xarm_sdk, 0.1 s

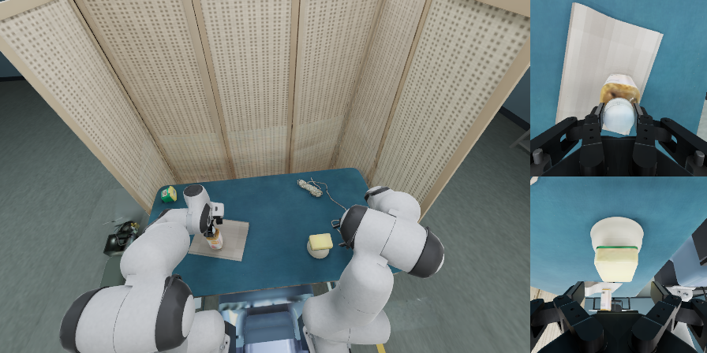R 347 -389 138, 0 79 -61, -100 0 0, 85. L 426 226 180, -1 2 -100, -100 -1 1, 36. Camera -50 -19 1123, 64 -4 -77, -10 -100 -3
right.set_servo_cartesian([347.3, -388.8, 138.1, 179.6, 52.1, -90.6])
right.set_gripper_position(847)
left.set_servo_cartesian([425.9, 226.2, 180.1, 179.5, 1.3, -89.4])
left.set_gripper_position(361)

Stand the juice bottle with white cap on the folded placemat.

right.set_servo_cartesian([347.3, -388.9, 138.2, 179.6, 52.1, -90.7])
left.set_servo_cartesian([441.0, 220.8, 174.3, 180.2, -0.1, -90.0])
left.set_gripper_position(2)
